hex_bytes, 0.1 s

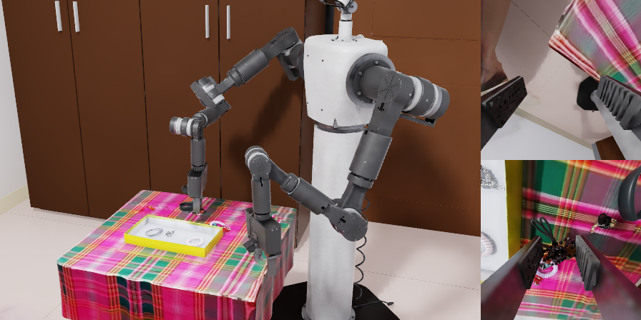R -148 816 1769, -3 100 1, 10 0 99, 35. L 67 788 1336, 6 100 -1, -38 3 93, 80. Camera 878, 0 34 94, 100 0 0

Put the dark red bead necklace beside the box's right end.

8377D77FB8298057DA9E3800800800800800800000
